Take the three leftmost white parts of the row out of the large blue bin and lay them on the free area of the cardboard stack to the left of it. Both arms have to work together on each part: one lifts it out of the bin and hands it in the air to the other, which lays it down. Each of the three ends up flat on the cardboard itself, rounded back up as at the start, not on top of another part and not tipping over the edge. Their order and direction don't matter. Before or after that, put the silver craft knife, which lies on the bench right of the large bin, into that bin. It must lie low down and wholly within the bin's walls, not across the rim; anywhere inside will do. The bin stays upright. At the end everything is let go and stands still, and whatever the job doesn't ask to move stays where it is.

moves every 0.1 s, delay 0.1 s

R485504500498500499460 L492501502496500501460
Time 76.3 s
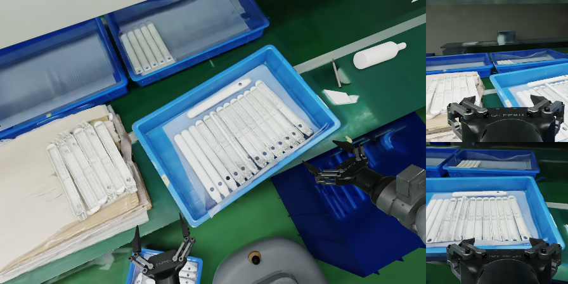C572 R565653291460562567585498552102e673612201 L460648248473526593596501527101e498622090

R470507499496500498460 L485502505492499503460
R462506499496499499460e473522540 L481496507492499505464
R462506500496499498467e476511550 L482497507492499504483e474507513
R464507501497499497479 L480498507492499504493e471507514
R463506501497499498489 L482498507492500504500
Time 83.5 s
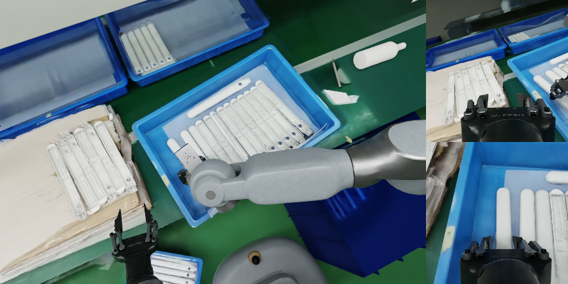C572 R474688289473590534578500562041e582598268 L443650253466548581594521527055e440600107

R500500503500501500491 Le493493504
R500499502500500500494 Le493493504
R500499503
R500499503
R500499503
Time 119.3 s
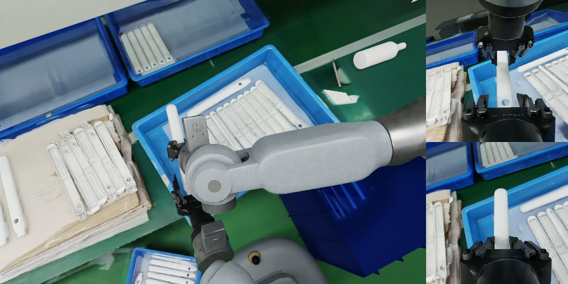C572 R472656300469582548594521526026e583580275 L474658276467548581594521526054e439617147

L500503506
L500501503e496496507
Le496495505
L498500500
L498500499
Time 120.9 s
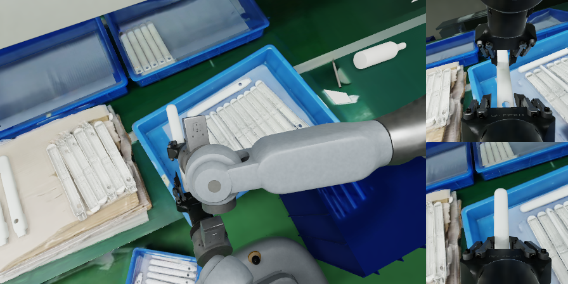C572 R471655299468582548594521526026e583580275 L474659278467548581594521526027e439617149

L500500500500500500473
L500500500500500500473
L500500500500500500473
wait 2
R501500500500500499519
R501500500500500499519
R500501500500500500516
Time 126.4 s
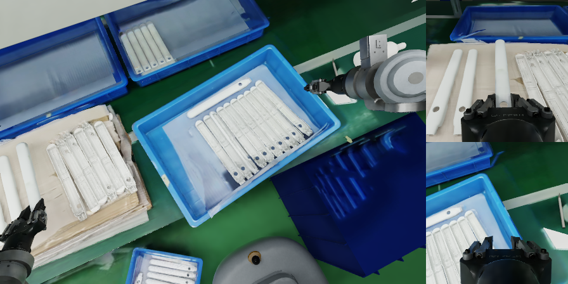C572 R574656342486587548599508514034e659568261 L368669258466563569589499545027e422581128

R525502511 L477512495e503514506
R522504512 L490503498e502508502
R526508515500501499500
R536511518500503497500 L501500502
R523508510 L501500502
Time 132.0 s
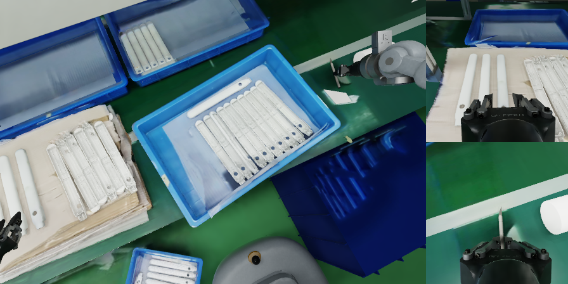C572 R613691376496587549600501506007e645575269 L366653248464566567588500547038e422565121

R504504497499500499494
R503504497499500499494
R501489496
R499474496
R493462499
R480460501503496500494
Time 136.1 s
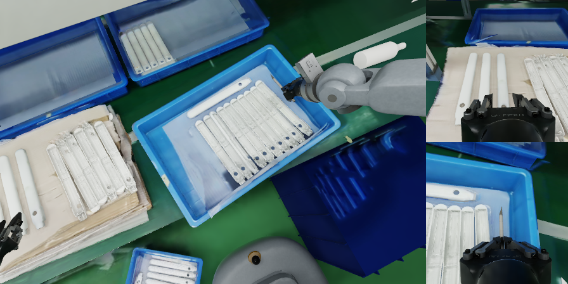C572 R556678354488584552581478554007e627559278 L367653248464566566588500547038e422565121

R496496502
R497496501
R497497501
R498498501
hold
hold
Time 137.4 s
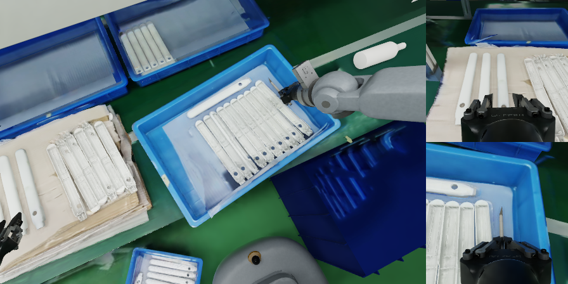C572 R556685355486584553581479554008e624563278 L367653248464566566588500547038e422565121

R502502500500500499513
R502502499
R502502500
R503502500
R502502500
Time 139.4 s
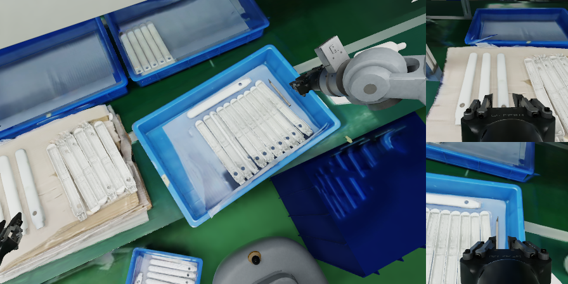C572 R557655346487584553581479554021e639548273 L367653248464566566588500547038e422565121

hold
hold
hold
hold
hold
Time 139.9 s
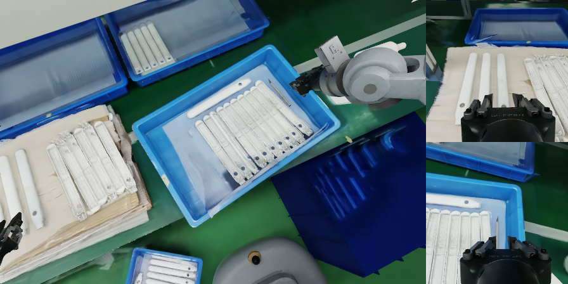C572 R557655346487584553581479554021e639548273 L367653248464566566588500547038e422565121

hold
hold
hold
hold
hold
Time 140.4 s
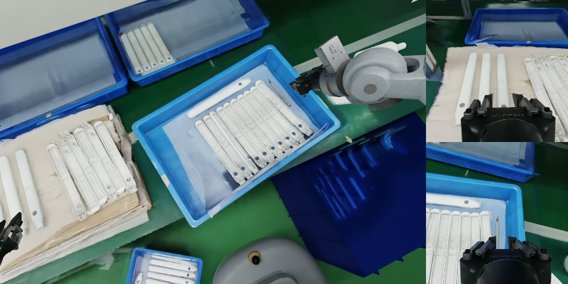C572 R557655346487584553581479554021e639548273 L367653248464566566588500547038e422565121

done
